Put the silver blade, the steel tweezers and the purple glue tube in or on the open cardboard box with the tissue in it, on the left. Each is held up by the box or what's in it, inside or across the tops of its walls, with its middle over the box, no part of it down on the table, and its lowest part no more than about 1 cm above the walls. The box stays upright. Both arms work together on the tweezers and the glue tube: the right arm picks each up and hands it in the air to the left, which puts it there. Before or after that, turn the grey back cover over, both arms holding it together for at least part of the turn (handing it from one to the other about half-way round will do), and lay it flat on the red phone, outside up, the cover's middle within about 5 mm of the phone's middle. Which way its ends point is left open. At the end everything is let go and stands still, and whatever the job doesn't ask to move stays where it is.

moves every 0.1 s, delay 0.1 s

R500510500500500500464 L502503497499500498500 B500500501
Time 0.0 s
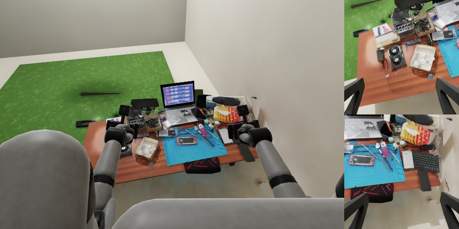C546 R580659387509568573598482506089e574604270 L442658384485567573598522501089e456604268

R500520500500500499464 L503504495499501497500
R500531499500500499477 L507510490498502494500
R500534500 L509512487498502492500
R500528502 L506510488498501494500
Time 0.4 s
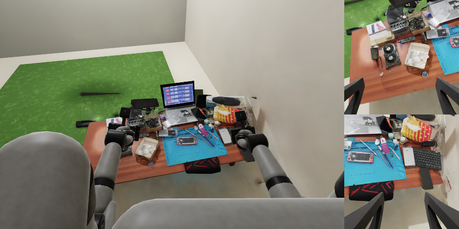C546 R580669386509568573598481505051e572603272 L445661382490569572599516499089e456604267

R500526503 L507512486497502493494
R499528505 L511514485497503490494
R498532503 L510517481496502490500
R497521503 L506512486497501493500
